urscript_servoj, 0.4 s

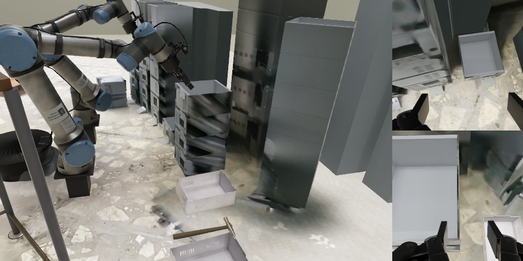R joints -71 -72 -117 -41 83 8, 527 -250 512, 63 8 -77, 12 -99 -1, 48. L joints -46 -53 -112 -84 71 41, 374 307 565, 49 1 -87, -2 -100 -2, 88. Camera 244 -1444 910, 23 86 -45, 97 -24 3
servoj([-1.2448, -1.2579, -2.0487, -0.7207, 1.4460, 0.1476]) # right
rq_move(115) # right
servoj([-0.7980, -0.9195, -1.9466, -1.4579, 1.2311, 0.7117]) # left
rq_move(0) # left

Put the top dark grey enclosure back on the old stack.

servoj([-1.2085, -1.2552, -2.0378, -0.7335, 1.4234, 0.1775]) # right
rq_move(116) # right
